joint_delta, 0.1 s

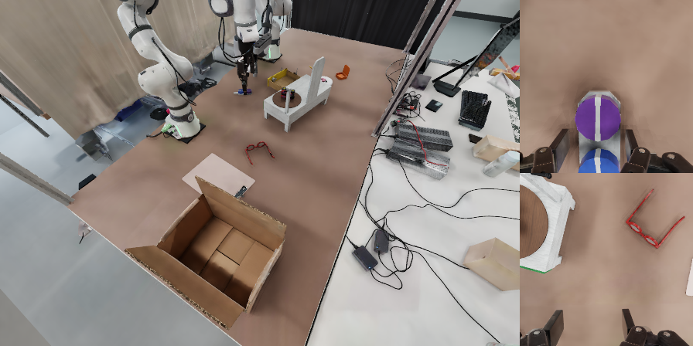R joints -18 -44 40 -140 28 102 6, 322 -325 342, 0 0 -100, 2 -100 0, 63. L joints -62 31 -19 -122 20 149 -128, 82 -28 16, 0 1 -100, 54 -84 0, 59. Camera 853 -1111 864, -31 50 -81, 86 51 -2

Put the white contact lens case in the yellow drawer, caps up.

R500500500500500500500499 L501509500504501508501458
